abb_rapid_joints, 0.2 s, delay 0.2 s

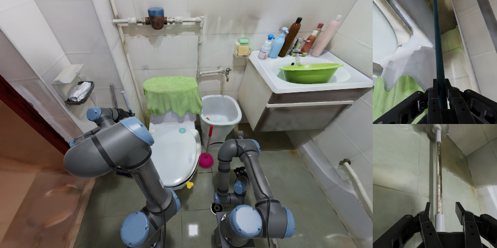R joints -93 -187 -115 83 58 -35, 429 -533 118, 62 -58 -53, -3 -70 71, 48. L joints -53 -107 -109 -31 47 237, 679 355 606, 65 -35 -67, 48 88 1, 17. Camera -118 26 1369, 67 -4 -74, -6 -100 0
T_ROB_R: MoveAbsJ [-93.5,-187.5,-115.2,83.3,57.6,-34.8], vmax, fine, tool0;
T_ROB_R: g_MoveTo 48.4;
T_ROB_L: MoveAbsJ [-52.8,-106.8,-108.9,-30.6,47.3,236.5], vmax, fine, tool0;
T_ROB_L: g_MoveTo 16.8;

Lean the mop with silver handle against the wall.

T_ROB_R: MoveAbsJ [-95.5,-188.4,-111.7,80.9,59.0,-35.2], vmax, fine, tool0;
T_ROB_R: g_MoveTo 48.0;
T_ROB_L: g_MoveTo 0.2;
